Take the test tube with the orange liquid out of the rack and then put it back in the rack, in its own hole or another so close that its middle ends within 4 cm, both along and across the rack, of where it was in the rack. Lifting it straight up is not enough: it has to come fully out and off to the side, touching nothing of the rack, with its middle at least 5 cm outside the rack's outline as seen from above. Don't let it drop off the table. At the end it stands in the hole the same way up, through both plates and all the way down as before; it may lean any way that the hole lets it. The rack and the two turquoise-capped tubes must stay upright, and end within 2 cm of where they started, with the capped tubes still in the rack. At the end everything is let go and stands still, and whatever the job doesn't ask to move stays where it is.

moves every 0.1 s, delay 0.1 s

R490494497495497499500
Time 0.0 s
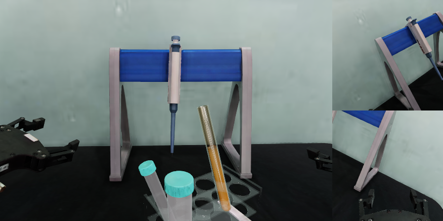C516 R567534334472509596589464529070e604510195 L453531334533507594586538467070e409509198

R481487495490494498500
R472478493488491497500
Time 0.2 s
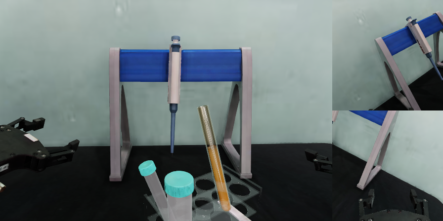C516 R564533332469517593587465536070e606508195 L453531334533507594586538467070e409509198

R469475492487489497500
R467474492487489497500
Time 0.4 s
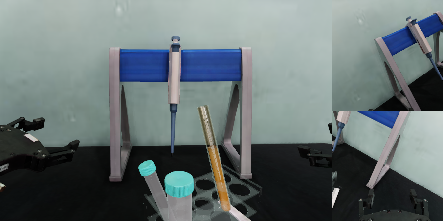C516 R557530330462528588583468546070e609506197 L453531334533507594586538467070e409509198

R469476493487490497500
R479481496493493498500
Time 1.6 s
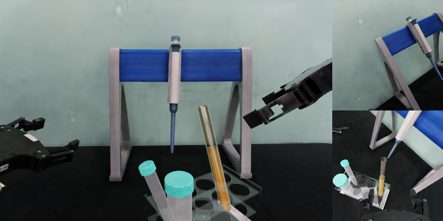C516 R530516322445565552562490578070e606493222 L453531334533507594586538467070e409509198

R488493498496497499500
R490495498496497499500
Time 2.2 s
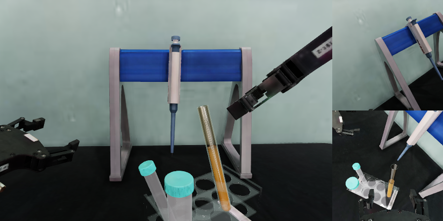C516 R525514320443570544557494582070e604489228 L453531334533507594586538467070e409509198

R493497499497498499500e500488509
R494497500e502489506
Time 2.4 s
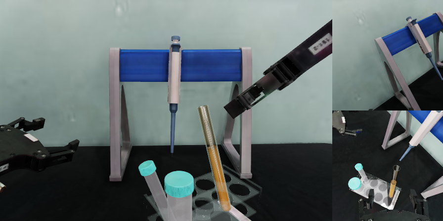C516 R522513320442571541555497583070e603487230 L453531334533507594586538467070e409509198

R500499502
R502500501
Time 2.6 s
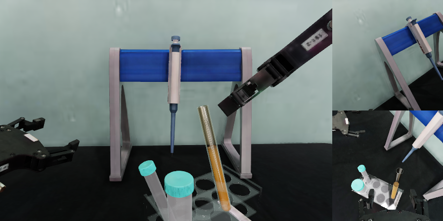C516 R522513320443571541555497583070e603486231 L453531334533507594586538467070e409509198

R502499501
hold
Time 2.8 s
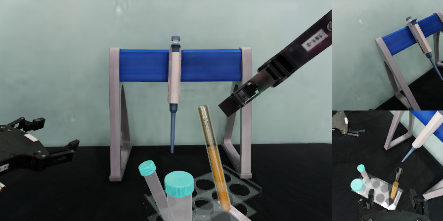C516 R522513320443571541555497583070e604486231 L453531334533507594586538467070e409509198

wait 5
R497506508499501501500
R494512517498501502500
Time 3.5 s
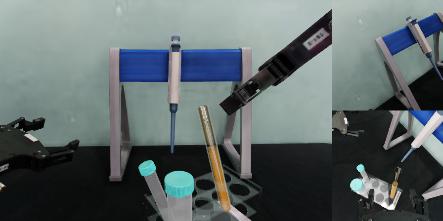C516 R522513321443571541556497583070e603486231 L453531334533507594586538467070e409509198

R489516518498500502486
R488516515498500502486
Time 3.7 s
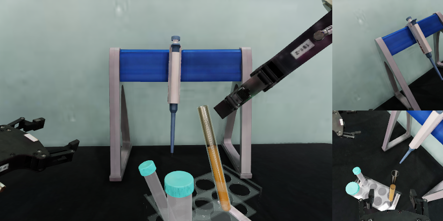C516 R521517325442571540556499583066e600486233 L453531334533507594586538467070e409509198

R489514511499500501490
R490511508499500500485
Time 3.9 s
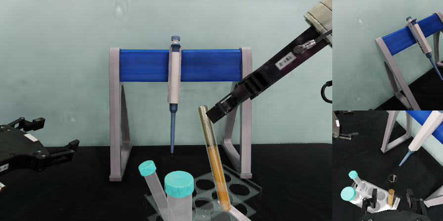C516 R519519327441571540556500583057e598486235 L453531334533507594586538467070e409509198

R491509506500500500487
R492507505500500500492
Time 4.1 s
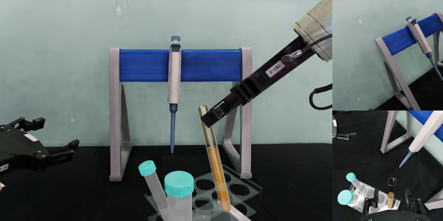C516 R517521329441571539556501583048e596486236 L453531334533507594586538467070e409509198

R494507504
R494506503
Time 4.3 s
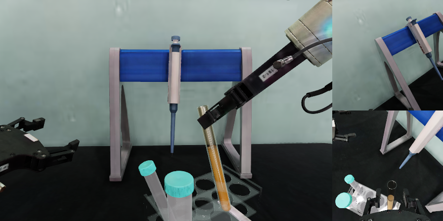C516 R516523330441571539556501583044e594487237 L453531334533507594586538467070e409509198

R496503502
R496503502500500500494
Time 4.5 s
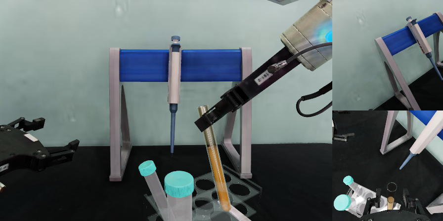C516 R515524330441571539556501583044e593487237 L453531334533507594586538467070e409509198

R495504503500500500494
R494505503
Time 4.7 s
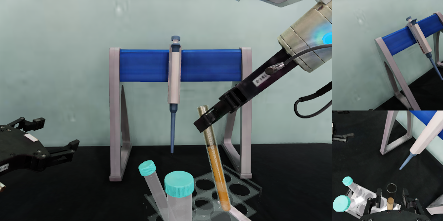C516 R515525331441571539556501583039e593487237 L453531334533507594586538467070e409509198

R496503502500500500461
R498501500500500500462
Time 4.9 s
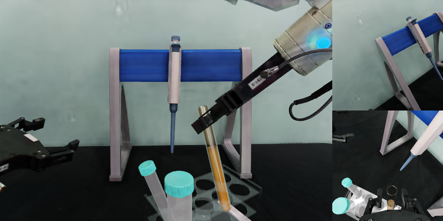C516 R514525331441571539556501583025e592487238 L453531334533507594586538467070e409509198

R498500500501500500475
R498500500501500500483
